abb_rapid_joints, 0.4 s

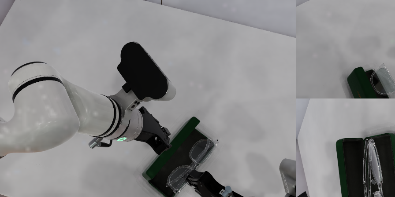R joints -10 113 -117 -86 -100 -42 190, 266 -27 60, 38 73 -57, -34 -46 -82, 4. L joints -28 -110 113 107 141 81 -186, 323 36 137, 27 -41 -87, -75 -66 8, 0. Camera 100 21 785, 40 8 -91, 20 -98 0
T_ROB_R: MoveAbsJ [-10.3,112.6,-116.8,-85.5,-100.1,-41.8,189.5], vmax, fine, tool0;
T_ROB_R: g_MoveTo 4.2;
T_ROB_L: MoveAbsJ [-27.6,-110.1,112.7,106.5,140.9,81.0,-186.4], vmax, fine, tool0;
T_ROB_L: g_MoveTo 0.0;

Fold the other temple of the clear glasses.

T_ROB_R: MoveAbsJ [-9.5,111.5,-118.6,-85.4,-99.0,-40.3,189.9], vmax, fine, tool0;
T_ROB_R: g_MoveTo 0.0;
T_ROB_L: MoveAbsJ [-26.2,-115.5,116.7,107.0,153.8,84.4,-197.4], vmax, fine, tool0;
